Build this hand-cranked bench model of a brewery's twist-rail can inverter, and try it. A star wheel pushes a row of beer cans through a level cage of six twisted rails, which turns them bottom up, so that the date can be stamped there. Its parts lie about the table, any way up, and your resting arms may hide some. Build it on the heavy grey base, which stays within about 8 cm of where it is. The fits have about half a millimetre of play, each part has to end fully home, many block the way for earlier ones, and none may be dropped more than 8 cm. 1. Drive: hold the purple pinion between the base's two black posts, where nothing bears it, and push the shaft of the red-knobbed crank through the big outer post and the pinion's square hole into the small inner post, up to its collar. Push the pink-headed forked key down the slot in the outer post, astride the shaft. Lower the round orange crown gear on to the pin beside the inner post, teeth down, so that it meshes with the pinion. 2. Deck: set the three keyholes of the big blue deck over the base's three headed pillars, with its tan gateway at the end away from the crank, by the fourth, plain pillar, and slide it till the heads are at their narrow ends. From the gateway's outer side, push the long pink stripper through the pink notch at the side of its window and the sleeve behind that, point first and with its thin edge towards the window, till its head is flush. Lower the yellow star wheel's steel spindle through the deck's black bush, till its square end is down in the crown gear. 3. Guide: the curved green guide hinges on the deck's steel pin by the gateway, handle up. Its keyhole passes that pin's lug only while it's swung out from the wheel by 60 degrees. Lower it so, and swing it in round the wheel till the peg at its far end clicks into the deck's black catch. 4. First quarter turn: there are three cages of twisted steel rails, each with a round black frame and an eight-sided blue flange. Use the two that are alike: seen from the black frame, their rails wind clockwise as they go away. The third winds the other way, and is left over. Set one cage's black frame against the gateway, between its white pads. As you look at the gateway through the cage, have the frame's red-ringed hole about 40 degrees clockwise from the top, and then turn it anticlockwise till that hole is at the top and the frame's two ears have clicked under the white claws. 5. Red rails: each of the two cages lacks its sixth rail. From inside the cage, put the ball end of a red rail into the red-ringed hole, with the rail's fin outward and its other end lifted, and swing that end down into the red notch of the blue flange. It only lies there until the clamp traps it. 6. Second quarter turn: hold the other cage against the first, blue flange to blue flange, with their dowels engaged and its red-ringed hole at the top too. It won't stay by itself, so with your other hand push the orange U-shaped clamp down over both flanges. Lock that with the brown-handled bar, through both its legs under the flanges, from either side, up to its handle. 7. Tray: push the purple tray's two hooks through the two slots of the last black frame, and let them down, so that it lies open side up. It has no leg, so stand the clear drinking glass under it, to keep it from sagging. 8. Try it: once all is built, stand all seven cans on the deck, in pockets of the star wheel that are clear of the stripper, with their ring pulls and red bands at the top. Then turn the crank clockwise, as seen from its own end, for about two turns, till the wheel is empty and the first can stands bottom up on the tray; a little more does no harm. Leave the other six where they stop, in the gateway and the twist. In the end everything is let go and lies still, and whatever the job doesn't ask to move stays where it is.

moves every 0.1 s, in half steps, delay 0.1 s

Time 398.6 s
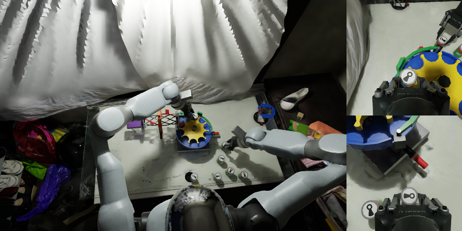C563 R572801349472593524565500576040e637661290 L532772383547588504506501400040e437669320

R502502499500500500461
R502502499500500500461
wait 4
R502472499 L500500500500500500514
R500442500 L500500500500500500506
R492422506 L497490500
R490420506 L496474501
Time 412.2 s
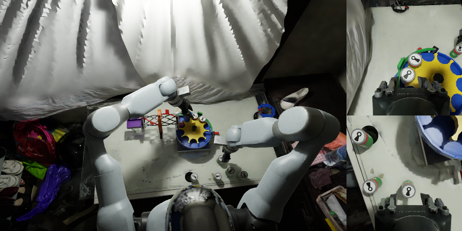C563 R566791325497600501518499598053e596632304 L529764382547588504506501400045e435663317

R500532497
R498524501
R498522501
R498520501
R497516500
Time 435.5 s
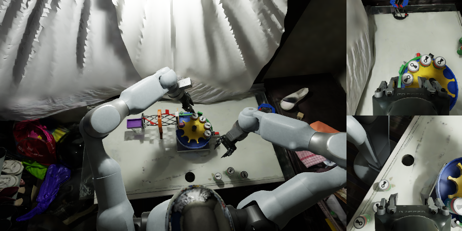C563 R558769320467592479446500584053e632647286 L529749382546589504506501400045e438652314

R509528461495502507500
R510532465495502507500
R513544463495500507500
R517552452492500506500
R509534467
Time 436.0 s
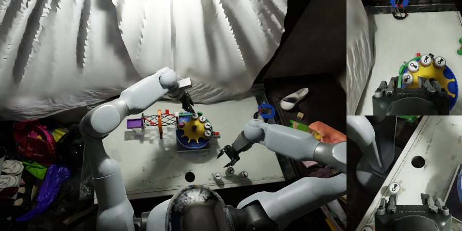C563 R562779309461589475446500584053e639656282 L529749382546589504506501400045e438652314

R506528474497502503500
R506528476498500504500
R506528476
R506522482497500503500
R504516483
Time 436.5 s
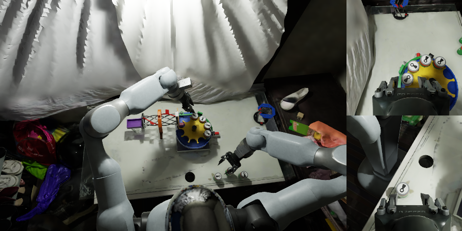C563 R564786303458587473446500584053e642661280 L529749382546589504506501400045e438652314

R504514489498502501500e509516492
R504512492e509516492
R504510492
R502510493498500501500
R501512492
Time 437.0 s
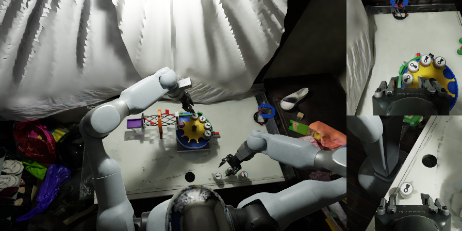C563 R565789301457586472447501585053e644663279 L529749382546589504506501400045e438652314

R502510493
R502504496
hold
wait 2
R493516495500500503500
R488528492
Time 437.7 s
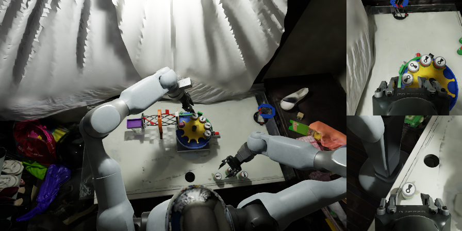C563 R565791300456585472447501585053e644665280 L529749382546589504506501400045e438652314

R489528491
R489522493
R490520495
R493516495
R495512497
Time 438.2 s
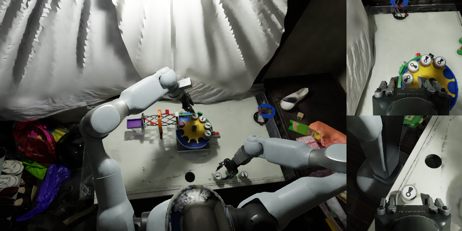C563 R562797298455585472447501585053e642667284 L529749382546589504506501400045e438652314

R496512498
R496512498
R497508500
R497508500
R496510501
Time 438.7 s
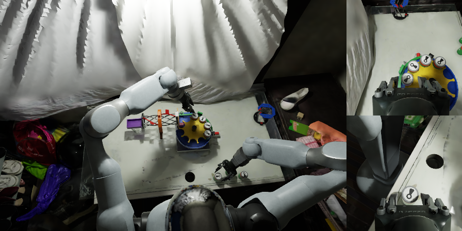C563 R561799297455585471447501585053e642668287 L529749382546589504506501400045e438652314

R497506500
hold
R500500503500500500460
R500500503500500500460
R500500503502498499460
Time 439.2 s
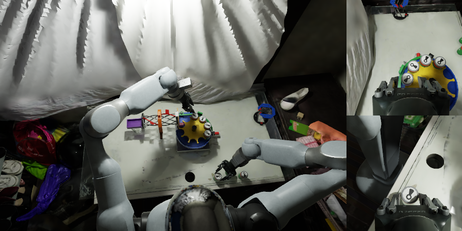C563 R560800296456585471447501585040e641668288 L529749382546589504506501400045e438652314

R501500502502500499461
R501500502500500500461
R501500502500500500461
hold
hold
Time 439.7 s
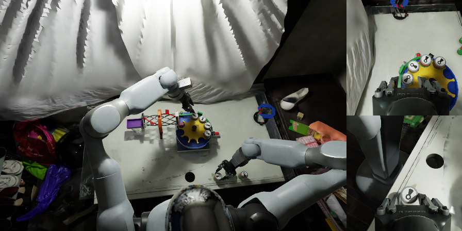C563 R561800297456585472447501585040e641668287 L529749382546589504506501400045e438652314

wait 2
R498472501
R497444503
R482422531501504502490
R471416553501508502490
R464414572504510502490e492472496
R462418579504512499490e487474506
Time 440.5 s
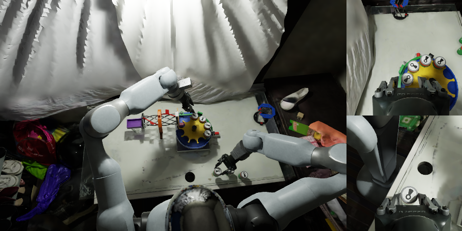C563 R557784303454585472450502587040e641662283 L529749382546589504506501400045e438652314

R462424585504512499490
R459426587503512500490
R465442579503510500490
R470458570503508500490
R472468557502508499490
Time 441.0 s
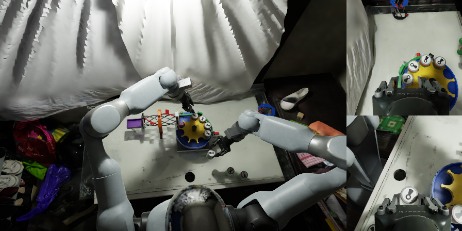C563 R546767322452585478460501592040e636655288 L529749382546589504506501400045e438652314

R481478540502506499490
R484484534500504500490
R485488531500506500490
R484488534e490502516
R486490527500504500490
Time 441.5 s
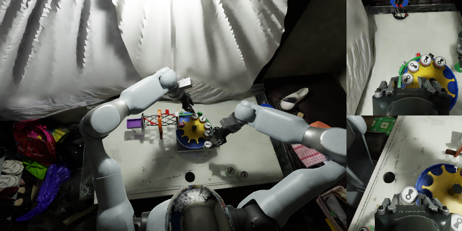C563 R541762332451585481465501594040e631652293 L529749382546589504506501400045e438652314

R488492523
R490494516
R492494515501502502490
R492494512
R493496514500504500490
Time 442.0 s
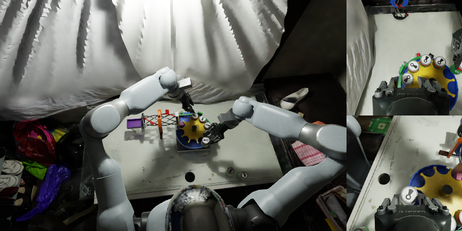C563 R539760336451585482467500594040e629652296 L529749382546589504506501400045e438652314

R493496514
R492496512
R494496508
R498498504
hold
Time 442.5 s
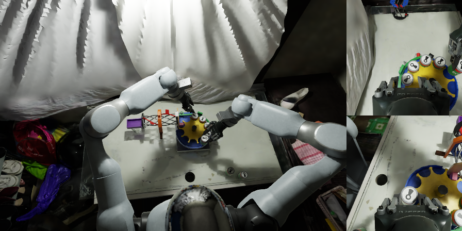C563 R538760338451585483468501595040e628652297 L529749382546589504506501400045e438652314

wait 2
R494500500
R492500499
R494502500
R497504500
R497508500
R497510500
